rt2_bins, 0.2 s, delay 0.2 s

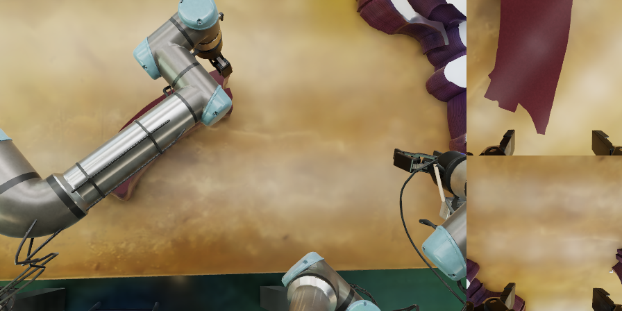R 375 -524 418, 48 1 -88, 0 100 2, 87. L 675 -99 208, 16 -19 -97, 76 65 0, 87. Camera 147 -1 1236, 25 -15 -96, 0 -99 15

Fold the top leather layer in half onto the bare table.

0 128 128 128 128 128 128 0 128 127 127 128 128 128 1
